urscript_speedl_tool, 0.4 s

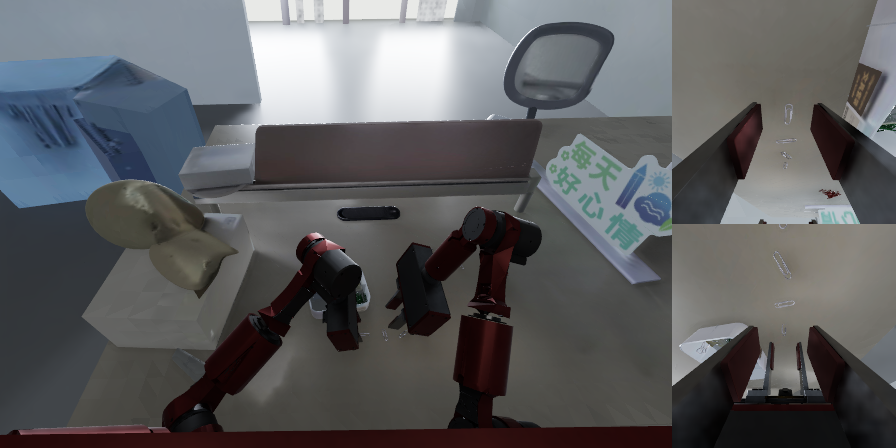R 120 625 349, -35 94 -1, 1 0 -100, 40. L 38 682 346, 27 96 0, -1 0 100, 40. Base. Head 0 45. Camera 717, -1 71 71, 100 1 0

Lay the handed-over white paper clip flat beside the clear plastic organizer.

speedl(in_tool([0.000, 0.000, 0.000, 0.00, 0.00, 0.00]), a=5) # right
rq_move(145) # right
speedl(in_tool([0.000, 0.001, -0.021, 0.00, 0.00, 0.00]), a=5) # left
rq_move(145) # left
set_base([0.000, 0.000, 0.000])
set_head([0.00, 0.00])
